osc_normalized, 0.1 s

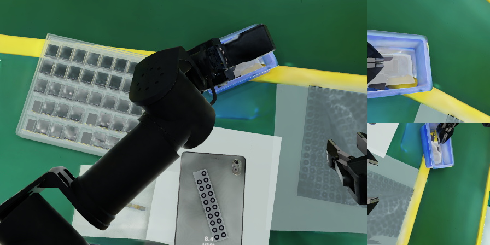R 324 -221 155, 60 22 -77, 34 -94 0, 44. L 487 -11 60, 43 -34 -84, -84 -48 -24, 2. Camera 160 36 912, 22 3 -97, 12 -99 0

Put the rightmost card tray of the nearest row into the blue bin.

[0.000, 0.000, 0.000, 0.000, 0.000, 0.000, 0.17, 0.001, -0.003, 0.010, 0.000, 0.000, 0.000, 1.00]
